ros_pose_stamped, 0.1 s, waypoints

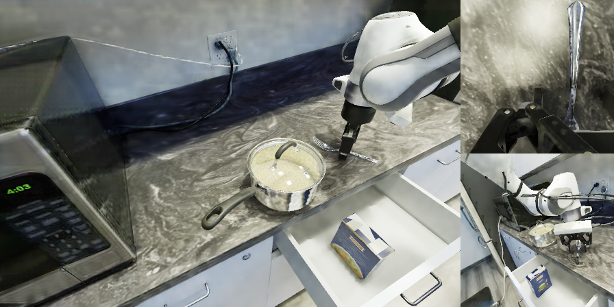R 626 -32 10, -1 -1 -100, -53 85 -1, 67. Camera 323 458 466, 69 -29 -67, -45 -89 -8
pose: {position: {x: 0.6260, y: -0.0318, z: 0.0100}, orientation: {x: 0.275, y: -0.961, z: 0.004, w: 0.004}}
gripper: {position: 0.0671}

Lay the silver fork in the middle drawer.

pose: {position: {x: 0.6265, y: -0.0305, z: 0.0139}, orientation: {x: 0.284, y: -0.959, z: -0.001, w: 0.000}}
gripper: {position: 0.0666}
